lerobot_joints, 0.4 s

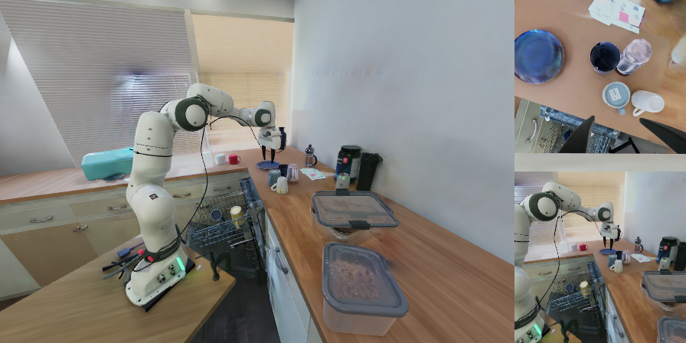R joints -10 18 -2 -89 1 108 61, 645 -137 170, 1 1 -100, -48 -88 -1, 82. Camera -215 -598 489, 78 50 -37, 52 -85 -4
{"j1.pos": -10.2, "j2.pos": 17.8, "j3.pos": -2.2, "j4.pos": -88.6, "j5.pos": 0.8, "j6.pos": 107.7, "j7.pos": 61.2, "grip.pos": 99}

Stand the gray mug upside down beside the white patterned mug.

{"j1.pos": -10.1, "j2.pos": 17.5, "j3.pos": -2.1, "j4.pos": -89.2, "j5.pos": 0.7, "j6.pos": 107.9, "j7.pos": 61.4, "grip.pos": 100}
